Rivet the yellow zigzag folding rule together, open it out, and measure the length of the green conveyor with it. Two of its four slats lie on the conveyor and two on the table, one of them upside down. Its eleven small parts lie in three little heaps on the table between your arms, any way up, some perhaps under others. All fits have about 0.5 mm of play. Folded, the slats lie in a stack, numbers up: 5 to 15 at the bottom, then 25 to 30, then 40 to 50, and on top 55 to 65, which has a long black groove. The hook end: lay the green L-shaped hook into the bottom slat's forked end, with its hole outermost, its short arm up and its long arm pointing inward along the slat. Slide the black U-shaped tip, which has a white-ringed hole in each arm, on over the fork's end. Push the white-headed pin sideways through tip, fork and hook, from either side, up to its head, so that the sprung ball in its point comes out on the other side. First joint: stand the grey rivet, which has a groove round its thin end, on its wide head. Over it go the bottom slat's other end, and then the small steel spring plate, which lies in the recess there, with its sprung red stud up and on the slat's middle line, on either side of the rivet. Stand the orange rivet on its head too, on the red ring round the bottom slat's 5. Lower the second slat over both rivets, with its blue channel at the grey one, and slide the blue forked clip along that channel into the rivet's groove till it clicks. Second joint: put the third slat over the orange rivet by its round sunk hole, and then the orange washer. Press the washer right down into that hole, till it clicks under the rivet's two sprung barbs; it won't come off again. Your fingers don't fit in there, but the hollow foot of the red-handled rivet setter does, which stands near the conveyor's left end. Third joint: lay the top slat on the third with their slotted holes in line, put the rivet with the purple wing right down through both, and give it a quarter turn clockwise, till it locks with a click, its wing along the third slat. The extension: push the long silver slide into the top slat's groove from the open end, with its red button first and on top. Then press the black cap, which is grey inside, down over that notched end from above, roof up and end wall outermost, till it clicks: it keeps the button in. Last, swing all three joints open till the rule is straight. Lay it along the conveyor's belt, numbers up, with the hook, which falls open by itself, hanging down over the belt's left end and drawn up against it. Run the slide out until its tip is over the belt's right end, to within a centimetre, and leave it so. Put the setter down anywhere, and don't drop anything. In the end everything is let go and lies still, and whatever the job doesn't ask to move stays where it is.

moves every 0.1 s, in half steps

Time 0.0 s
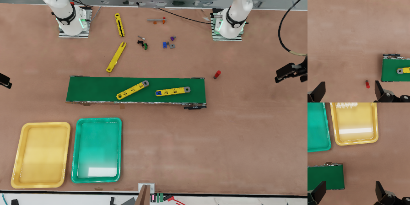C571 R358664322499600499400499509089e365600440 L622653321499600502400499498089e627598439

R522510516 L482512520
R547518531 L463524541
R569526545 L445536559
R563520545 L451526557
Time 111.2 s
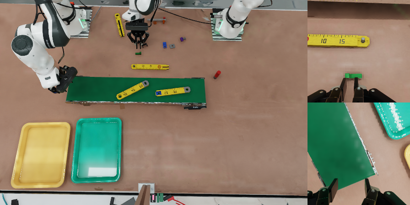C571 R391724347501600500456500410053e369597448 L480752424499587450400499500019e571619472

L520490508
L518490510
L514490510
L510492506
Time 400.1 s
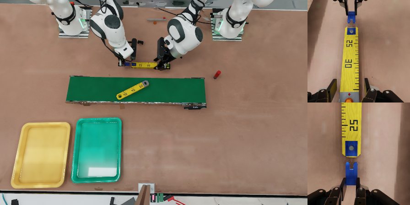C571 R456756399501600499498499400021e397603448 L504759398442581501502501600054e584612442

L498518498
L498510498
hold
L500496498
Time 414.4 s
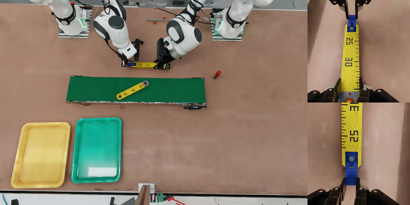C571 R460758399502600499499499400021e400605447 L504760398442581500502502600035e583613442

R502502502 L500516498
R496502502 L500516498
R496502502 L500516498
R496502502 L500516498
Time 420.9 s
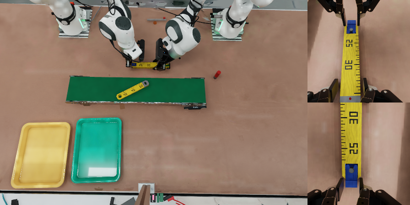C571 R466758398500600499499499400032e403606446 L503760398443582501502501600050e582613442

R496498502
R494498504
R494500504
R496500504
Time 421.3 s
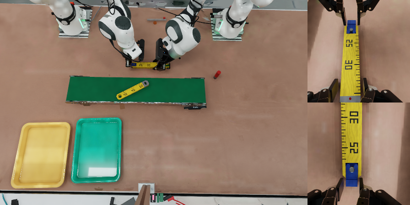C571 R466758399500600499499499400032e403606446 L503760398443582501502501600050e582613442

hold
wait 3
R500480500 L510482502
R500458500 L522466502
R500438498 L532450503
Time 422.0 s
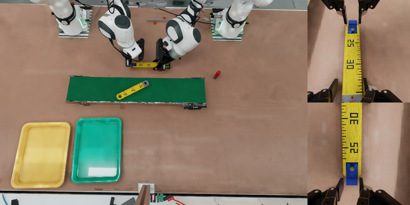C571 R466756398501600499499499400032e401605447 L503759397443582500502501600050e583612442

R496424498 L542440505
R494414486502496500528 L544436509
R490408476502494502528 L544438511
R489412466502490502526 L540444511
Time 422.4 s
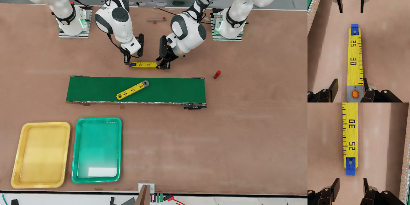C571 R465743397501600499499499400053e394601451 L508752397443582500502501600050e590607444

R489424446502482502513 L540436503502498498500
R491438426504476500500 L542426497504496494500
R490450412504474500500 L542416491506494492500
R492466402504472502500 L550418483506492490500
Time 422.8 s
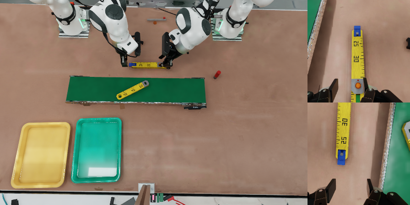C571 R462733387501600498507498400060e388599452 L512743394447585501501500600050e598602448

R496476400504472502500 L558428479506490490500
R500482400504470502500 L566438475506488488500
R509494420506476502500 L556456485506490490500
R510500416506476502500 L560468481508490488500
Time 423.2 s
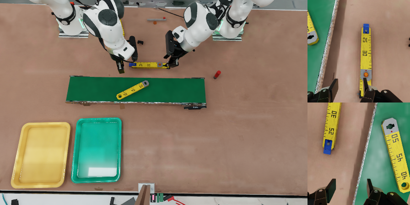C571 R459728374501600497519497402060e388599450 L520734389453588498495500600050e606598451

R512504412506474502500 L564478477512488484500
R512504402506472500500 L573482467514486482500
R514506416508476500500 L562484473512488486500
R514506414508476500500 L563484471510488486500
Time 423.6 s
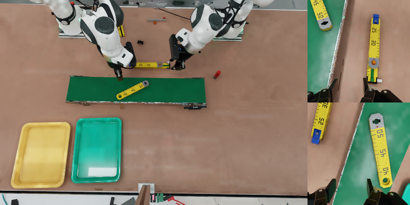C571 R457725362501600496529496404060e390601446 L528732382461592498489497599050e611597451

R516504412510476498500 L565484471510488482500
R518500404510474498500 L571482467510486480500
R519504420510478498500 L560484473510488484500
R521512424510480498500 L561480467508486484500
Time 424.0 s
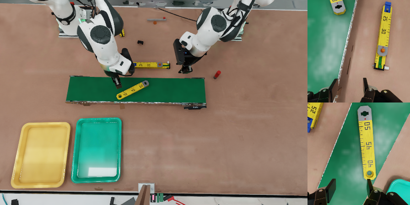C571 R455723351500600497539497408060e392603441 L538731376471596498482497598050e614596451

R523522432510480496500 L563478459508486482500
R523528432510478496500 L569476451510482478500
R523538446508482496500 L573474443508482478500
R525546464508488496500e527538448 L573476441508482478500
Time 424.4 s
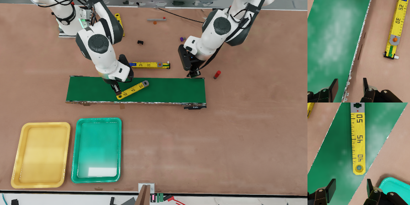C571 R454724343500600497545497411060e394606437 L549729369482598498473497596050e617596450

R530550479508492496500e523534454 L569478445506482478500
R532544485508492496500 L551482459506486482500
R528536485506492496500 L541486465506488484500
R526530484506492496500 L535490471506490486500
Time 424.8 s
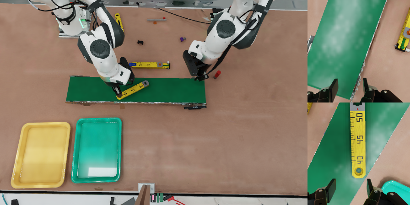C571 R454728343500600499545499411060e395608434 L557726363490600498466499594050e618596449

R526528484504492496500 L533494471504492486500
R526526484504492496500 L529496471504492488500
R526526484504494496500 L524498474504494490500
R524526484504494496500 L520500478504494490500
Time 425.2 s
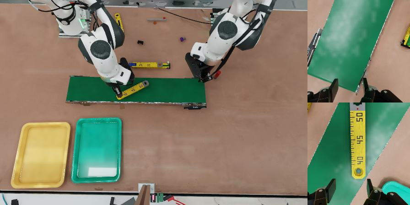C571 R455728343500600499546499411060e395608434 L561724360494600498463500593050e618596449

R524526484504494496500 L518502478504494490500
R524524484504494496500 L516502478504494490500
R524524484504494496500 L516504478504496490500
R524522484504494496500 L516504478504496492500
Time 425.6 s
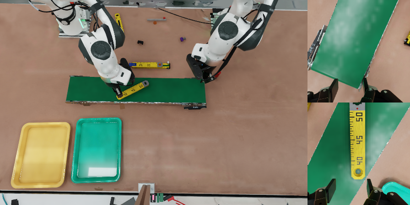C571 R455729342500600499546499411060e396609433 L564724359497600497461501592050e618596449

R522520486504494496500 L512506480504496492500
R518516490504496496500 L508508482504498494500
R514510494 L506510484504498494500
R508502498 L504510486504500494500
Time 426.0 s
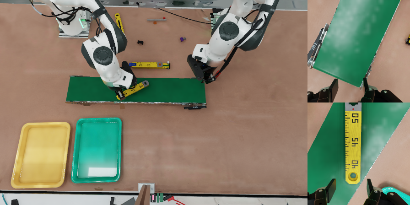C571 R457732340501600500548500412060e398611430 L565723358498600497460501592050e618596449

R502494502 L504510486504500494500
R498492506 L504510486504500494500
R496492508 L502508486504500496500
R496494508 L498506490
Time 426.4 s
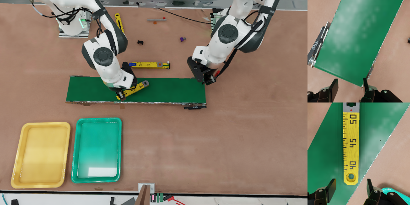C571 R458732339502600500548499412060e398612430 L565724357500600499460501592050e617596447

R496494508 L496504496
R496494508 L496500502
R494494508 L496498506
R494494508 L498496506
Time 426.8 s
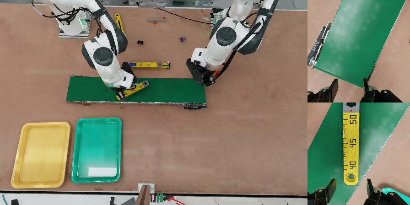C571 R458732339502600500548499412060e398612430 L565725356501600499460501592050e616597446

R494496508 L498496506
R494496508 L500496506
R496500508 L500496506
R496502506 L500496506
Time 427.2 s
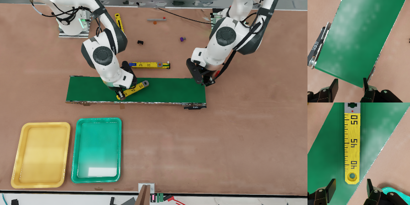C571 R458731340502600501548500412060e397611430 L565725356501600499460501592050e616597446

R498502504 L500496506
L500496506
L500496506
L500496506
L500496506
L500496506
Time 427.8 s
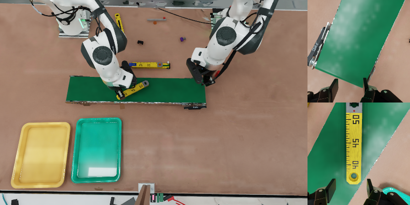C571 R457732341502600501548500412060e397611430 L565725356500600499461501592050e616597446

L500498506
L500500506
L500502506
L500502504
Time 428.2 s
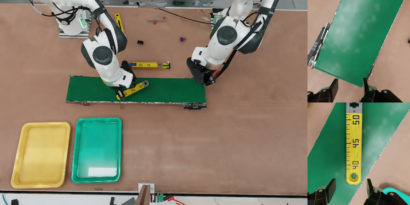C571 R458732341502600501548500413060e397611430 L565724356500600500461500592050e616597447

hold
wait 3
R498516498
R498532498
R498532500
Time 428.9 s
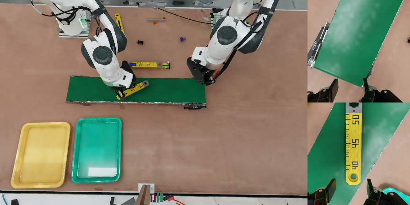C571 R457733341502600500548499413060e397611430 L565725357500600500460500592050e616597447

R500538498
R502542494
R504538492
R504538492
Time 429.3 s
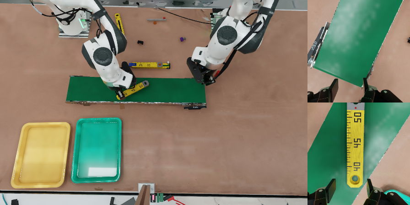C571 R457736341502600500548499413060e398612430 L565725357500600500460500592050e616597447

R504538492
R506536492
R506532492
R506530492
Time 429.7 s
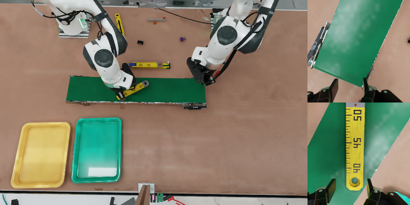C571 R457739341502600500548499413060e399613429 L565724357500600500460500592050e616597447

R506530492
R506528492
R506528492
R506524492
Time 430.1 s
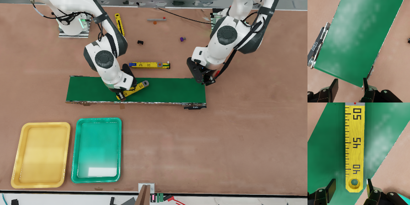C571 R457740341502600500548499412060e399613428 L565724357500600499460500592050e616597447

R506522492
R506520492
R506518492
R504516492
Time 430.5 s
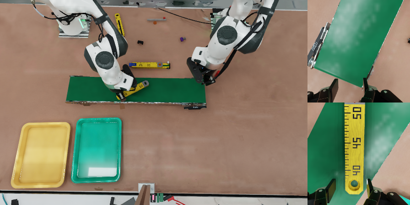C571 R457742341502600500548500412060e400614428 L565724357500600499460500592050e616597447

R504510492
R504504492
R504498492
R504496494
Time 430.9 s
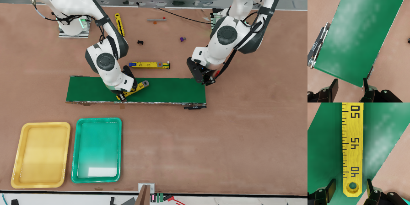C571 R458743341502600500548499412060e400615427 L565724357500600499460500592050e616597447

R502496496
hold
hold
R496500504
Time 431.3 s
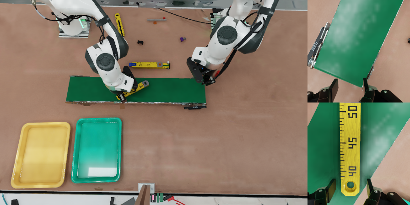C571 R458743340502600500548499412060e400615427 L565724357500600499460500592050e616597447

R498500506
R498500504
hold
hold
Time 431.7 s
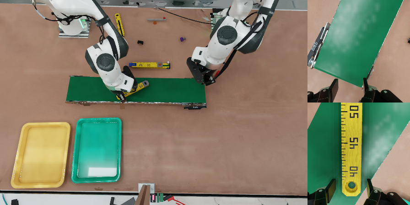C571 R458743340502600501548500412060e400615427 L565724357500600499460500592050e616597447

hold
hold
R500498500500500500460
R500498500500500500460
R500500500500500500460
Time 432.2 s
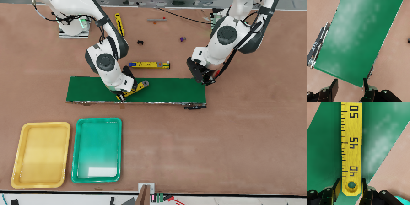C571 R458743340502600501548500412038e400615427 L565724357500600499461500592050e616597447

R500500502500500500460
R500500502500500500466
R500500500500500500466
R500500500500500500466
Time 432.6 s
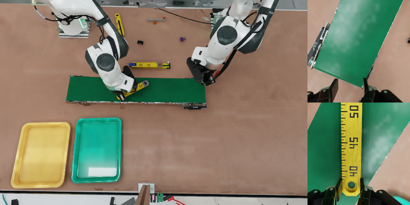C571 R458743340502600501548500412035e400615427 L565724357500600499461500592050e616597447

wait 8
R500482500
R500464502
R508450508500514500490
R514438516500528500490
R520444526500544500490
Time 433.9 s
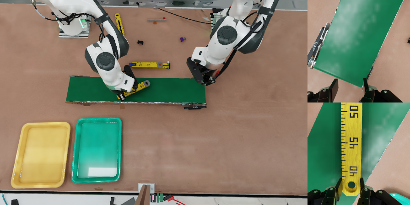C571 R459738340502600502543500410035e400614428 L565724357500600499461500592050e616597447

R527456532498552502490
R529472535498556502490
R527482534498558502490
R525488534498560502490
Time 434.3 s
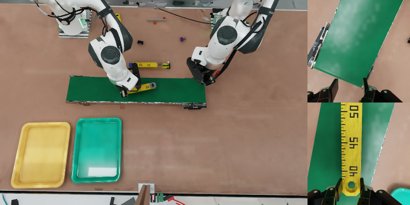C571 R464735345502600501518501402035e401613431 L565724357500600499461500592050e616597447

R523488532498560502490
R521490530498560502490
R523490530500560502490
R523490530500560502490
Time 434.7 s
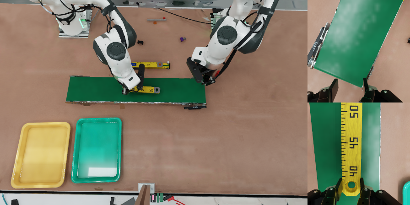C571 R468735349502600501490501400035e403613433 L565724357500600499461500592050e616597447

R523492530498560502490
R525492528498560502490
R525492528498560502490
R524492526498560502490
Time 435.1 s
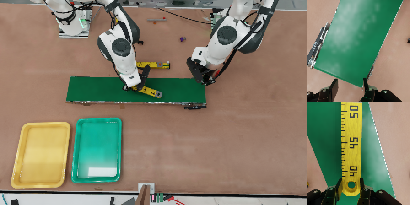C571 R473734353502600501463502407035e405613435 L565724357500600499461500592050e616597447

R524494526498560502490
R524494524498560502490
R526494524498560502490
R526496524498560502490
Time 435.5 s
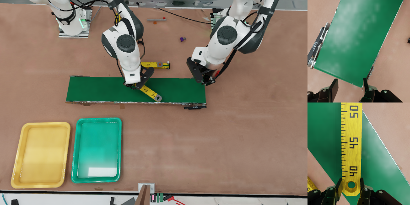C571 R477734358502600500438502421035e407612437 L565724357500600499461500592050e616597447

R526496522498560502490
R528498521498560504490
R528498519498560504490
R530498519498560504490e514504508
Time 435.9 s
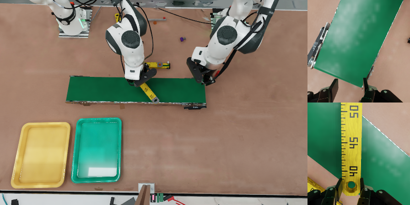C571 R481733363502600501419502442035e408612439 L565724357500600499461500592050e616597447

R530500517498560502490e514506508
R530502515498560502490
R530502515496560504490
R534502517496560504490
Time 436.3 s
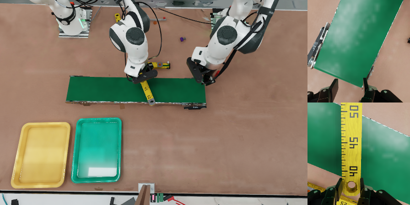C571 R486733367502600500406502467035e410613440 L565724357500600499461500592050e616597447

R534502519498560502490
R534502517498560502490
R532502515498560502490
R530500513496560504490
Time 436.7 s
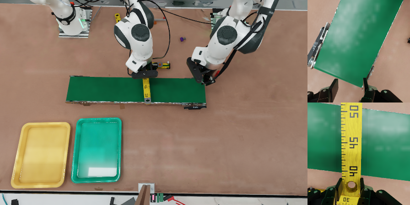C571 R491733371502600501400502494035e412613442 L565724357500600499461500592050e616597447

R530500515496560504490
R532500515496560504490
R532500517496562504490
R532502515496562504490
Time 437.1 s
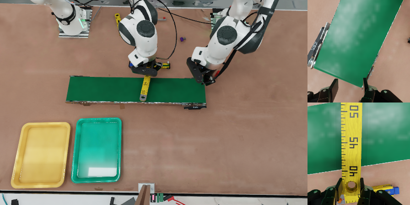C571 R495733375501600500402501519035e414614444 L565725357500600500461500592050e616597447

R532502515496560502490
R532502513496560502490
R530502513498560502490
R530500513496560502490
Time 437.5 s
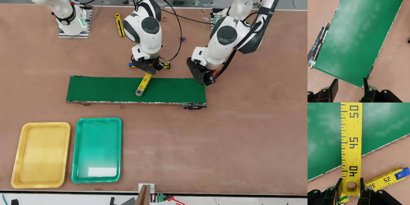C571 R501734379501600501413501549035e417615447 L565725357500600500461500592050e616597447

R532500513496560504490
R532500513496560504490
R532500515496560504490e520514514
R532500513496560504490
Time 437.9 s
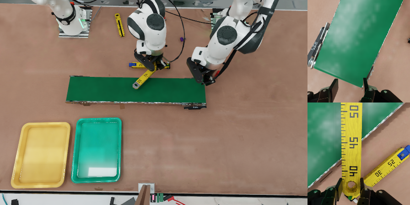C571 R506733383500600501430500571035e419617449 L565725357500600499461500592050e616597447

R532502513496562502490
R532504513496560502490
R532506515496560502490
R532512513496560504490
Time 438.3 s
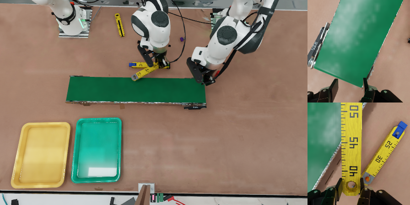C571 R511734387500600501453499588035e422618450 L565725357500600499461500592050e616597447

R532518513496560504490
R532534511496560504490
R530542509494556504490
R526540504494544504490
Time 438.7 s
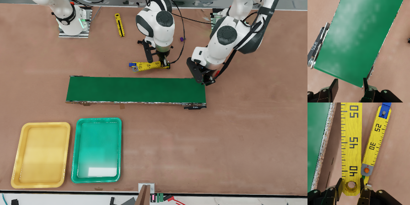C571 R515738391499600503477497597035e425621452 L565725357500600499461500592050e616597447

R522538498492536502490
R520532492492530500490
R516526490492526500490
R514522488492522500490
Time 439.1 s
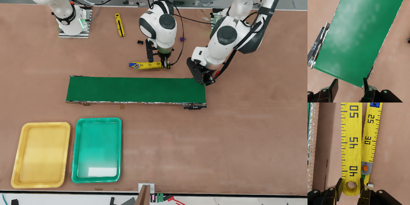C571 R517744393498600503489497599035e429625453 L565725357500600499461500592050e616597447

R514518488492520500490
R512512488492516500490
R512512488492516498490
R512514490492516498490
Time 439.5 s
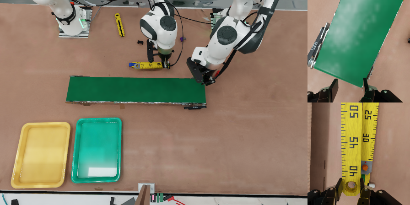C571 R518746393498600503494497600035e430626453 L565725357500600499461500592050e616597447

R512514490492516500490
R510510490492514500490
R508506488492510500490
R508502486492508500490
